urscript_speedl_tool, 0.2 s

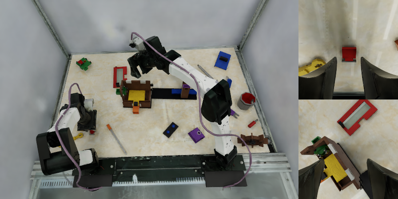R -92 741 614, -68 58 44, 63 15 77, 75. L -346 935 380, 0 97 23, 100 -1 4, 40. Camera 963, -3 86 51, 100 4 0

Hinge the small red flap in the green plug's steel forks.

speedl(in_tool([0.000, 0.000, 0.000, 0.00, 0.00, 0.00]), a=5) # right
rq_move(44) # right
speedl(in_tool([0.002, 0.001, 0.022, -0.02, 0.01, 0.00]), a=5) # left
rq_move(145) # left
